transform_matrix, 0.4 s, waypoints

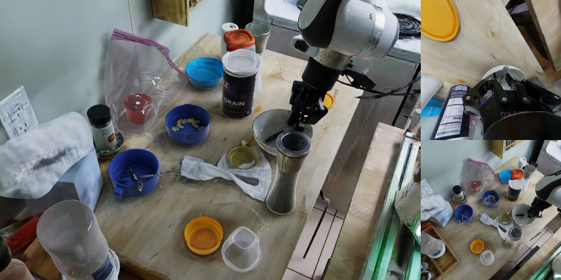R 323 -67 48, 15 33 -93, -66 73 15, 32. Camera 163 650 713, 34 -62 -71, -87 -49 1
matrix: -0.734 -0.663 0.147 0.323 -0.597 0.733 0.326 -0.067 -0.324 0.152 -0.934 0.048; gripper: 0.032

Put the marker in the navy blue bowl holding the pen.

matrix: -0.733 -0.666 0.142 0.325 -0.597 0.728 0.337 -0.063 -0.328 0.163 -0.931 0.048; gripper: 0.033
